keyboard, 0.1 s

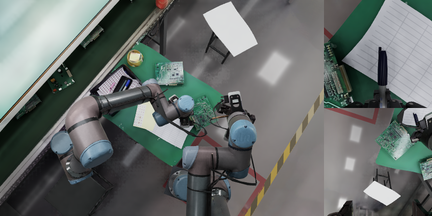R 304 1045 224, 17 87 46, -93 0 35, 88. L 114 1430 261, 0 100 0, -100 0 -9, 10. Camera 1467, 1 98 21, 100 -1 0

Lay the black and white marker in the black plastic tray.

L> x10
